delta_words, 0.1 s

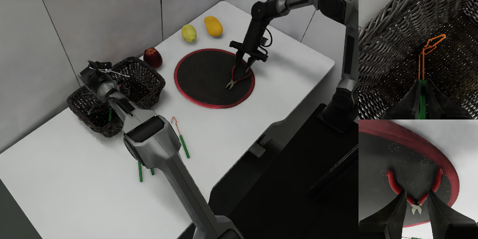R 241 800 757, -20 93 -30, 82 -1 -57, 29. L -225 774 585, -2 93 36, 100 -1 7, 7. Camera 839, 1 84 55, 100 -1 0

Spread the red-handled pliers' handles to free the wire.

R right 1 up 4 away 3 tipaway 1 open 42 L right 2 down 20 away 1 tipnear 1 tipright 1 close 7
